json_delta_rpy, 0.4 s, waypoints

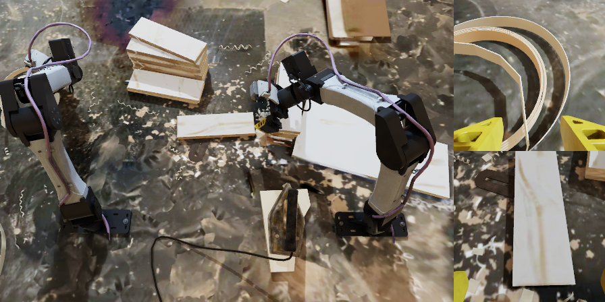R 313 -70 109, -5 76 -65, 100 6 -1, 94. L 465 624 59, 30 77 -56, 94 -34 3, 41. Camera -179 6 962, 39 1 -92, 1 -100 -1

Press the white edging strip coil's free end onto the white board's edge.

{"right": {"position": {"x": 0.3, "y": 0.1, "z": 0.2}, "rotation": {"roll": -0.1, "pitch": 0.0, "yaw": 0.0}}, "left": {"position": {"x": -3.1, "y": 6.3, "z": -19.4}, "rotation": {"roll": 0.9, "pitch": 2.2, "yaw": 0.8}, "grip": 0.43}}
